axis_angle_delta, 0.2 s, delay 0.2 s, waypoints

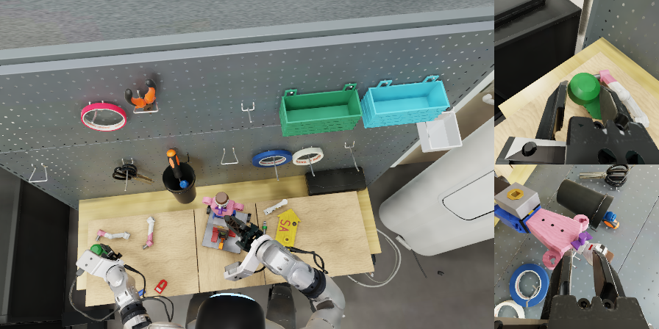R 278 41 338, 58 70 -42, 5 48 87, 21. L 206 447 92, 51 71 -49, 80 -60 -2, 37. Camera 75 -10 1257, 36 2 -93, 8 -100 1

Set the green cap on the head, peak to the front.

right position: 0.0 0.1 0.0; rotation: -0.92 0.13 0.37 0.1; gripper: 2.2
left position: 3.8 0.1 8.1; rotation: 0.32 -0.68 -0.65 17.3; gripper: 0.0
